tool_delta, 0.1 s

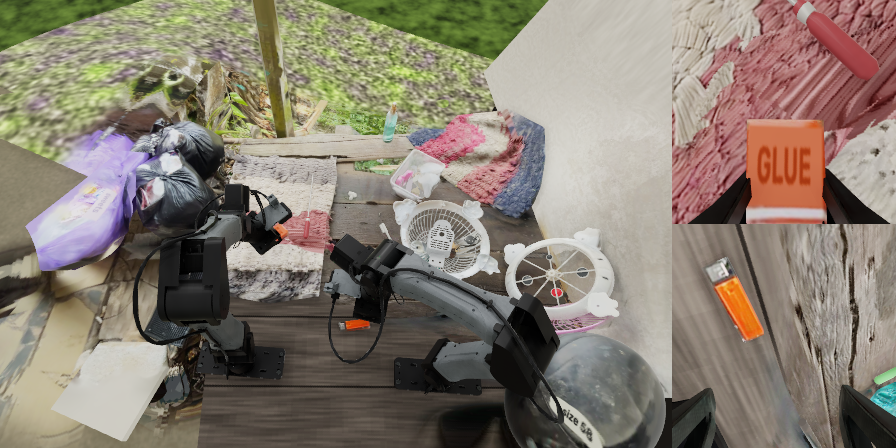R 99 840 288, 2 100 7, 23 -7 97, 69. L -151 912 499, 37 85 36, 67 2 -74, 37. Camera 957, 2 86 51, 100 -2 0

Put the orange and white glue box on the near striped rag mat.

R539466540504492467495 L491509509495500500498
